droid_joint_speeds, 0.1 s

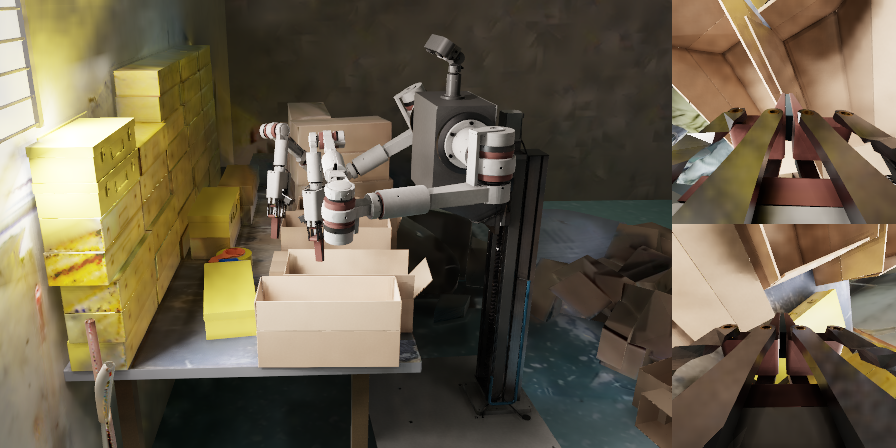R joints 151 -93 -113 -77 39 118 -110, 516 -48 229, 11 31 -94, 48 81 32, 0. L joints 1 76 -6 -105 -93 103 -59, 397 165 239, -4 12 -99, -53 -84 -8, 0. Camera 524 1775 922, -10 -93 -34, -99 11 0

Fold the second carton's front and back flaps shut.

[-0.01, 0.10, 0.31, 0.12, -0.43, -0.11, 0.44, 1.00, -0.05, -0.09, 0.08, 0.66, 0.21, -0.20, 1.82, 1.00]
